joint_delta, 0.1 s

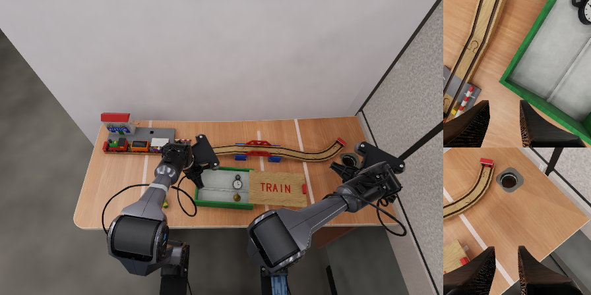R joints -64 68 -60 15 63 -30, 166 -373 218, 37 -27 -89, -59 -80 0, 22. L joints -9 78 -44 -2 43 55, 273 97 101, 31 -10 -95, -86 -45 -23, 29. Camera -130 13 921, 50 -1 -86, -2 -100 0

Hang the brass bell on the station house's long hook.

R500500500500500500501 L314524460588591367499
